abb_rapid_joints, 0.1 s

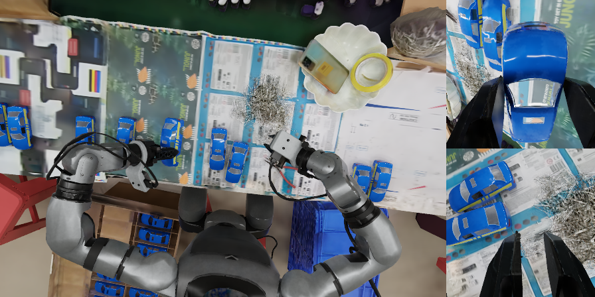R joints -59 -67 54 -13 63 42 32, 270 -80 111, 13 63 -77, 91 -38 -15, 19. L joints -65 89 -65 10 48 -75 0, 214 179 110, 0 -56 -83, -4 83 -56, 48. Camera 363 53 804, -18 -2 -98, 12 -99 0
T_ROB_R: MoveAbsJ [-58.6,-67.2,53.6,-13.4,62.5,42.4,31.5], vmax, fine, tool0;
T_ROB_R: g_MoveTo 18.6;
T_ROB_L: MoveAbsJ [-64.7,88.6,-64.5,10.1,47.9,-75.2,-0.3], vmax, fine, tool0;
T_ROB_L: g_MoveTo 47.8;

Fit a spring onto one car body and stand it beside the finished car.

T_ROB_R: MoveAbsJ [-61.7,-65.9,54.7,-12.0,63.4,49.0,29.3], vmax, fine, tool0;
T_ROB_R: g_MoveTo 19.1;
T_ROB_L: MoveAbsJ [-65.2,90.7,-65.5,7.1,46.3,-73.6,-6.4], vmax, fine, tool0;
T_ROB_L: g_MoveTo 3.3;
